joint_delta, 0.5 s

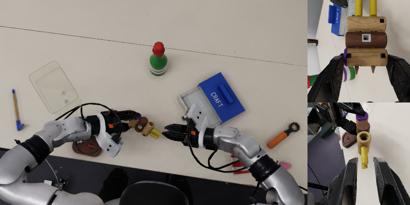R joints -49 -65 52 -15 88 30 28, 238 -11 105, 7 93 -37, 79 -28 -55, 20. L joints -43 85 -62 -14 8 -30 -9, 255 91 96, 34 -79 -52, -47 34 -82, 50. Camera 88 7 970, 25 3 -97, 14 -99 0

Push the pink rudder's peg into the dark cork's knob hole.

R422328474434664682371511 L500501500500499500500459
